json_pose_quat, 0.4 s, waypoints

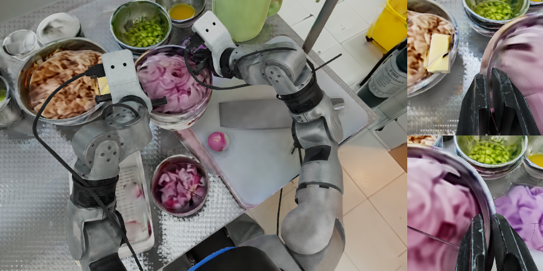R 415 -206 155, 80 21 -56, 26 -97 0, 6. L 422 -61 166, 77 -31 -56, -37 -93 1, 4. Camera 103 -11 618, 30 -21 -93, -57 -82 0
{"right": {"position": [0.415, -0.206, 0.155], "rotation": [0.060, -0.875, -0.116, -0.466], "gripper": 0.006}, "left": {"position": [0.422, -0.061, 0.166], "rotation": [0.094, 0.867, -0.163, 0.461], "gripper": 0.004}}

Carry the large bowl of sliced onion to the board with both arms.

{"right": {"position": [0.400, -0.250, 0.145], "rotation": [0.043, -0.879, -0.087, -0.466], "gripper": 0.000}, "left": {"position": [0.417, -0.104, 0.156], "rotation": [0.092, 0.867, -0.173, 0.457], "gripper": 0.000}}
